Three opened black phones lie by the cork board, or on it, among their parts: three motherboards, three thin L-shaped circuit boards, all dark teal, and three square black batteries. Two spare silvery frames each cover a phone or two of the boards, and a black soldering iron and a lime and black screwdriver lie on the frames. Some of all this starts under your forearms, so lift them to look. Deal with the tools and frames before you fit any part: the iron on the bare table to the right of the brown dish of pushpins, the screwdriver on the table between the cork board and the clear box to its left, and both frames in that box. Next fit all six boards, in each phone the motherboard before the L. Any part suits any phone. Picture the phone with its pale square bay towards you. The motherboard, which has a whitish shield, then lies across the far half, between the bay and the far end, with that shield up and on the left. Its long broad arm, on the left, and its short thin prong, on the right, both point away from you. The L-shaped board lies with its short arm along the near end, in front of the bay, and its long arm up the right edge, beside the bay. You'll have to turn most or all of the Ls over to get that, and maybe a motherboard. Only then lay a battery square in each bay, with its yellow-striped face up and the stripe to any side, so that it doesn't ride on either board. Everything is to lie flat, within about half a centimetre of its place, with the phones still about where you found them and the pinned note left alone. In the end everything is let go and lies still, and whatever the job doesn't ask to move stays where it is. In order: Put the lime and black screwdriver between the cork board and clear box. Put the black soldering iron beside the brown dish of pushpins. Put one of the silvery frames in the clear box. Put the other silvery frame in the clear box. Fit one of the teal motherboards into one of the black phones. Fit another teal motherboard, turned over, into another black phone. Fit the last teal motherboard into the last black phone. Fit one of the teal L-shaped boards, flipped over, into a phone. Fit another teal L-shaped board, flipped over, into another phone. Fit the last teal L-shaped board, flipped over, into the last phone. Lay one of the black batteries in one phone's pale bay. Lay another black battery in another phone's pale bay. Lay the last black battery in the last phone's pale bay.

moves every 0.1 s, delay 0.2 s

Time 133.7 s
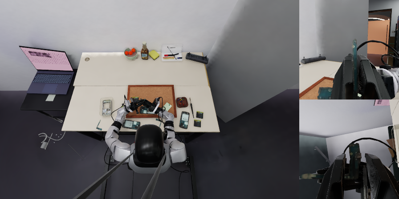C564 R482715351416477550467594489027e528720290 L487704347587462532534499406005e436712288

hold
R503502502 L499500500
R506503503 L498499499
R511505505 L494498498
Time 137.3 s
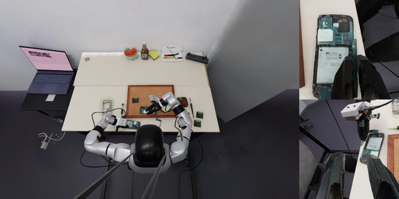C564 R490708325421543457473538588027e549691306 L456745310565575488484498401005e417689276

R511513497517485497500
R514515500517484496500
R515516501517484496500
R515517501517484495500e504491499
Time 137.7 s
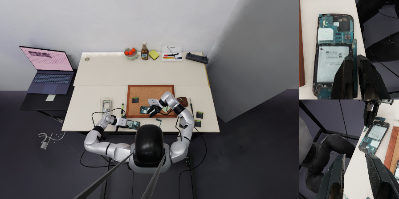C564 R494713321433556451457525587027e551688306 L456745311565575488484498401005e417689275

R515517501517485496500e505490499
R514516501517484496500
R512516500517484497500
R513516502518484496500
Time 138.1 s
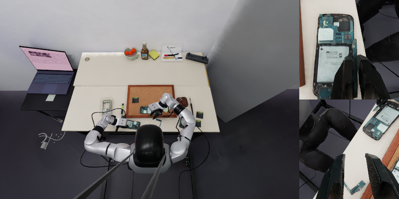C564 R500722319449569449442516580027e552687306 L456745311565575488484498401005e417689275

R513516503518484496500
R513517503518484496500e505490499
R513517503518484496500e505488499
R514518502517484496500
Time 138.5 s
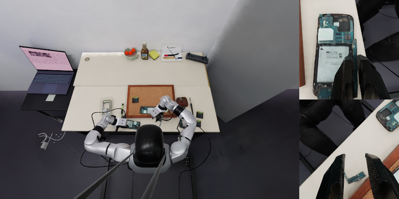C564 R505729318465581453426508567027e553686305 L456745311565575488484498401005e417689275

R512518501516484496500
R512516503517484496500
R511514504516486497500
R508510505513490498500e503491499
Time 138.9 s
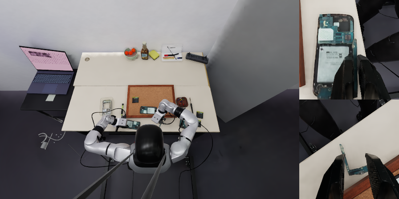C564 R510737316481590461414504551027e554684305 L456745311565575488484498401005e417689275

R505507506511492499500e501490500
R505506505509493499500
R503505505508494500500
R502503507509495500500
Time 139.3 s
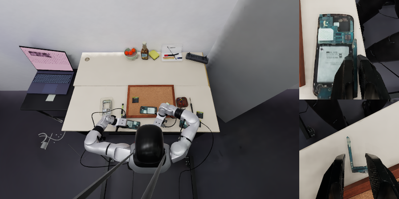C564 R514741314490594469409503540027e555682305 L456745311565575488484498401005e417689275

R501502508508496500500
R502502508508496500500
R502502508508496500500
R500501507506498501500
